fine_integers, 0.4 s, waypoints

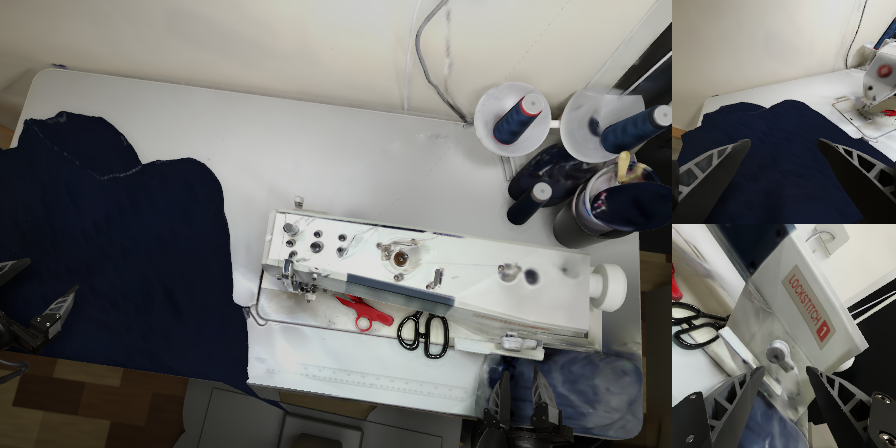R 218 -300 125, 96 -2 -27, 21 -60 78, 51. L 254 416 182, 77 -28 -57, -36 -93 -2, 82. Camera 164 -26 985, 28 4 -96, 14 -99 0
21756,-29978,12479,19164,9491,14409,5135,25376,41621,18187,26140,-4930,13630,8240

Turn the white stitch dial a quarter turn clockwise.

21342,-28095,11484,17798,9053,15200,5096,25376,41621,18186,26140,-4930,13630,8240
